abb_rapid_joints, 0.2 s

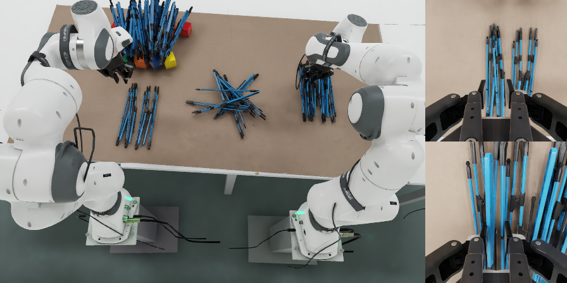R joints -1 13 0 -122 12 133 -9, 561 -375 29, 0 16 -99, 1 -99 -16, 23. L joints 11 -25 -19 -142 -9 118 2, 414 377 171, 0 0 -100, 0 -100 0, 31. Camera -188 -4 1097, 38 2 -93, 7 -100 0
T_ROB_R: MoveAbsJ [-1.2,12.8,-0.2,-122.3,11.9,133.3,-8.9], vmax, fine, tool0;
T_ROB_R: g_MoveTo 23.1;
T_ROB_L: MoveAbsJ [11.2,-25.5,-18.6,-141.6,-9.2,117.7,2.4], vmax, fine, tool0;
T_ROB_L: g_MoveTo 30.6;

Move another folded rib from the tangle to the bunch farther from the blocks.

T_ROB_R: MoveAbsJ [-0.9,12.1,-0.3,-123.6,10.1,134.8,-9.5], vmax, fine, tool0;
T_ROB_R: g_MoveTo 0.2;
T_ROB_L: g_MoveTo 29.9;
